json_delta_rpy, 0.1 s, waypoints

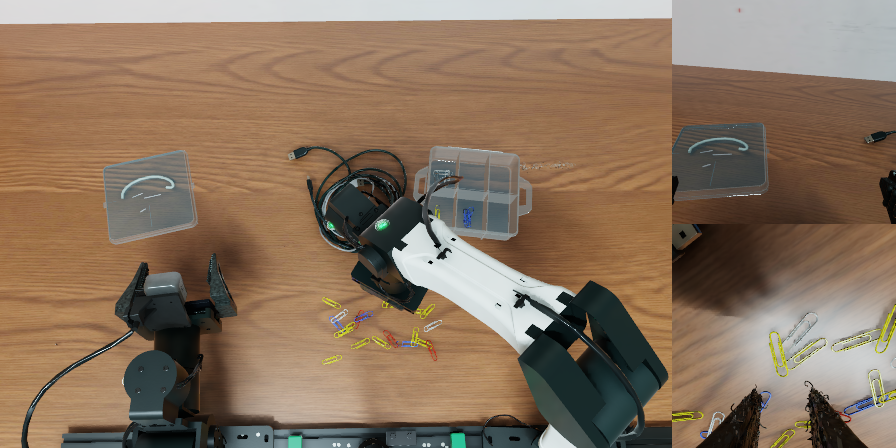R 232 -23 59, -3 -3 -100, -51 -86 4, 17. L 240 270 166, 99 11 -13, 12 -99 2, 86. Camera 41 30 897, 34 3 -94, 1 -100 -3

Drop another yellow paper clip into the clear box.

{"right": {"position": {"x": -33.2, "y": 21.3, "z": -1.8}, "rotation": {"roll": 1.3, "pitch": -1.4, "yaw": -4.8}, "grip": 0.21}, "left": {"position": {"x": 0.0, "y": 0.0, "z": 0.3}}}
